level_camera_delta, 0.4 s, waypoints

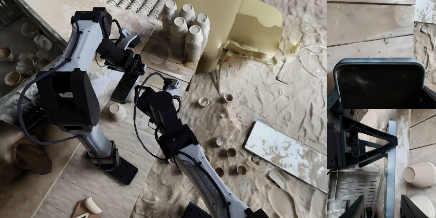R -70 607 271, -49 42 77, 49 86 -16, 37. L -109 658 377, 49 87 -6, 79 -47 -40, 78. Camera 785, 0 94 33, 100 0 0

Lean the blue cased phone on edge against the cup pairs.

R500500500501500500499 L509479493503500493489
